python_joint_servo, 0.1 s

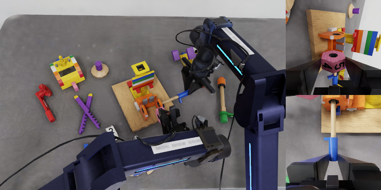R joints 12 135 122 -86 -13 76, 403 -173 65, -23 18 -96, 89 43 -13, 18. L joints -71 143 121 -78 -62 -13, 289 -76 84, 79 36 -50, 45 22 86, 46. Camera 8 -2 700, 51 -2 -86, 0 -100 2
right.servo_j([0.210, 2.362, 2.131, -1.502, -0.222, 1.325])
right.gripper.move(0.018)
left.servo_j([-1.238, 2.491, 2.111, -1.369, -1.076, -0.230])
left.gripper.move(0.046)

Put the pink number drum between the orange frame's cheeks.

right.gripper.move(0.000)
left.servo_j([-1.237, 2.498, 2.109, -1.369, -1.083, -0.231])
left.gripper.move(0.000)
